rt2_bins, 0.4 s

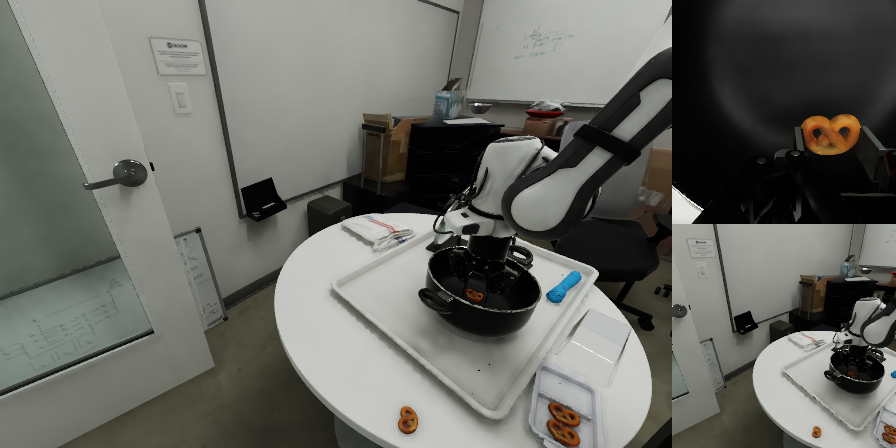R 599 -38 90, -1 0 -100, -100 -1 1, 44. Camera 476 533 532, 62 -63 -47, -71 -70 -1

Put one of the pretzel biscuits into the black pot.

0 128 128 104 128 129 128 244
